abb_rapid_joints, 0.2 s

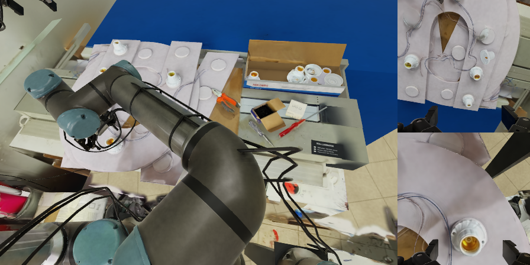R joints 146 -47 58 -102 -90 -10, 319 439 127, 0 0 -100, -91 41 0, 88. L joints 102 -93 79 -101 -90 -1, 521 526 484, 41 9 -91, -22 98 0, 88. Camera 78 -7 752, 44 15 -89, 17 -98 -8
T_ROB_R: MoveAbsJ [146.3,-46.7,58.2,-101.6,-90.0,-9.6], vmax, fine, tool0;
T_ROB_R: g_MoveTo 87.6;
T_ROB_L: MoveAbsJ [101.7,-92.9,78.8,-100.7,-89.8,-0.7], vmax, fine, tool0;
T_ROB_L: g_MoveTo 87.5;

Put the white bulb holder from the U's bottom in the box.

T_ROB_R: MoveAbsJ [146.6,-44.9,56.3,-101.4,-90.0,-9.4], vmax, fine, tool0;
T_ROB_R: g_MoveTo 87.5;
T_ROB_L: g_MoveTo 87.6;
